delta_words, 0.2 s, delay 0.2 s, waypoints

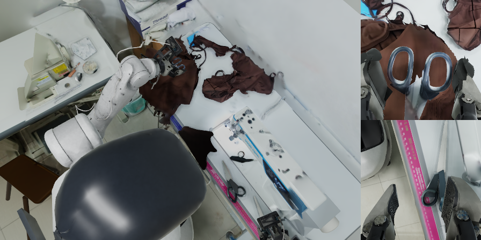R 316 1033 -52, -20 84 50, 93 0 36, 50. L -9 961 607, 65 58 50, 57 6 -82, 72. Camera 1167, 0 94 34, 100 0 0

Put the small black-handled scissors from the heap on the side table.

R right 0 tipaway 0 open 1 L left 63 down 3 away 22 tipnear 1 ccw 7 tipleft 1 close 22
